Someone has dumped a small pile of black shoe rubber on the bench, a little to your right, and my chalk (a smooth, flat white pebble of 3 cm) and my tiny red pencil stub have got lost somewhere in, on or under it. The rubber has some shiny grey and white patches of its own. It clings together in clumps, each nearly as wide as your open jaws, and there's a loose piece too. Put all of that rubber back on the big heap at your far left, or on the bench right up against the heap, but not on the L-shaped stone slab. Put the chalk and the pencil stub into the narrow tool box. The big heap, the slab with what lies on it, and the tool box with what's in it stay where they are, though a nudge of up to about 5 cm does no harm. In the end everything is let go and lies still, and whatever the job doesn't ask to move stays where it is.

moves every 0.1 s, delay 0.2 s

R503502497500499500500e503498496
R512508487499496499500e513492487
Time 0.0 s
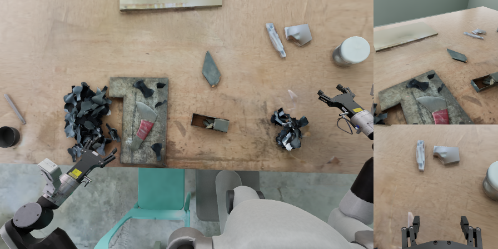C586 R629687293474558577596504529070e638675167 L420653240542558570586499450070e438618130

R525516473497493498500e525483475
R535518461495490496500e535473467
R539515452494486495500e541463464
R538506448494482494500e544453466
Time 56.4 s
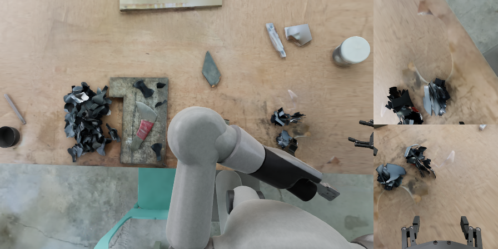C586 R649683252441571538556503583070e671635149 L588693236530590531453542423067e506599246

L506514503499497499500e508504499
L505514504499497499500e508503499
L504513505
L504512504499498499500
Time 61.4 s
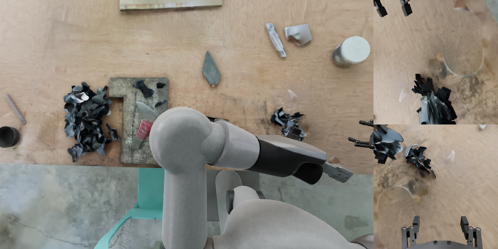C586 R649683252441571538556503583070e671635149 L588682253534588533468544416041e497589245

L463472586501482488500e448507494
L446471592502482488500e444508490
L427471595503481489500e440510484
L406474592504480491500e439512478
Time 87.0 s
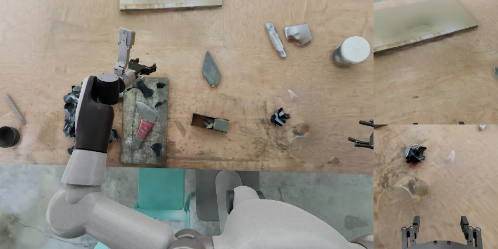C586 R649683252441571538556503583070e671635149 L461681327526576559588506453069e433609212

L656502487506550511500e549496551
L649506468506550512500e554496546
L636509454506550514500e558495540
L621511441505549515500e560494534
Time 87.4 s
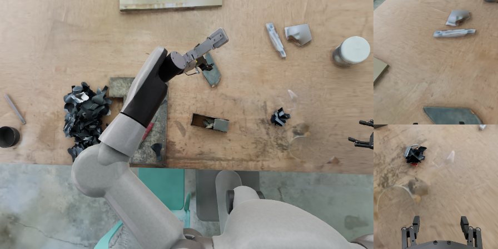C586 R649683252441571538556503583070e671635149 L523681324549578538533524409069e452608233

L604513435505547516500e561494527
L587515432506545516500e560494520
L570516433507542516500e558494514
L555516437507538517500e555494509
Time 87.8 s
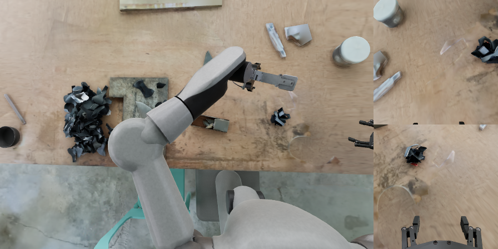C586 R649683252441571538556503583070e671635149 L566687299546588511462531413069e475606245

L543515443507535516500e552495505
L533513451508532515500e547496501
L524511460508527514500e541496498
L519508466506523511500e535497497
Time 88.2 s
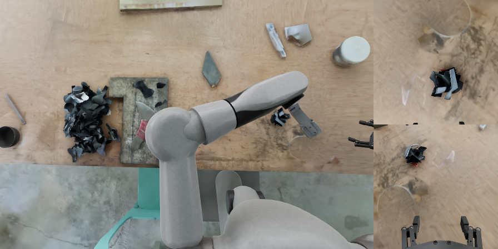C586 R649683252441571538556503583070e671635149 L584693276527596501419524447069e495604248

L513506474506518509500e527497496
L508505483505512507500e520498497
L505503489503508504500e512499498
L502501496501503502500e505500499
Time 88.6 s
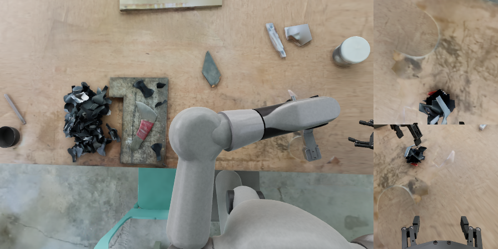C586 R649683252441571538556503583070e671635149 L589696265515599504405515471069e506603247

hold
hold
hold
hold
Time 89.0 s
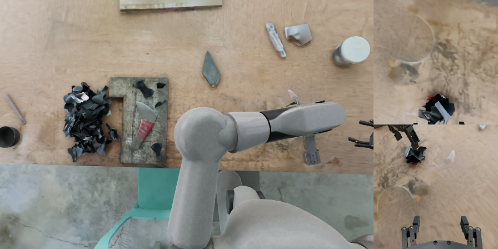C586 R649683252441571538556503583070e671635149 L590696265513599504404514474069e509604246

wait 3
L501506500500502500500
L501512500501503500500
L501516499501504500500
L502516499500504500500
L502516499500504500500
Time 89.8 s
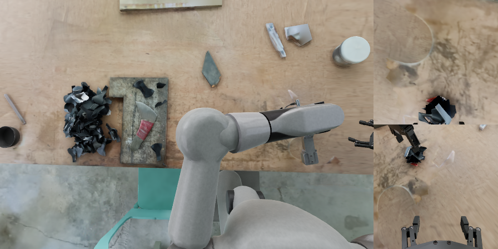C586 R649683252441571538556503583070e671635149 L590699265513599505404514478069e509605246

L501512498
L502511498
L502512500
L502514498
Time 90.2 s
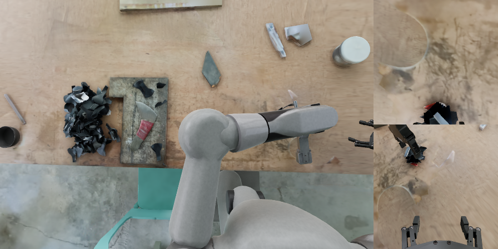C586 R649683252441571538556503583070e671635149 L591704265513599505403514481069e510611246

L502514498
L502509497499500500494
L501504497499500500494
L501500499499500500489
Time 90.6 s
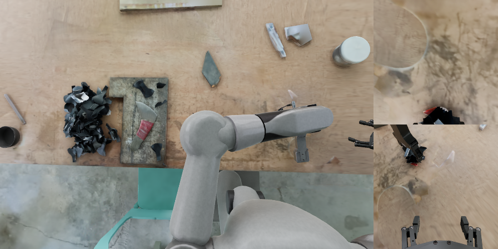C586 R649683252441571538556503583070e671635149 L591709265513599505403514481068e510616246

L500500500500500500489
L500500499500500500489
L500501499500500500489
L500501500500500500489
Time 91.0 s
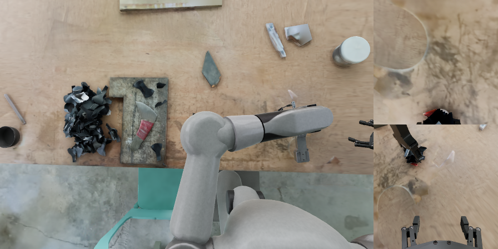C586 R649683252441571538556503583070e671635149 L592709265513599505403514481053e510618245

L500500500500500500489
L500500500500500500489
L500500500500500500494
L500500500500500500494
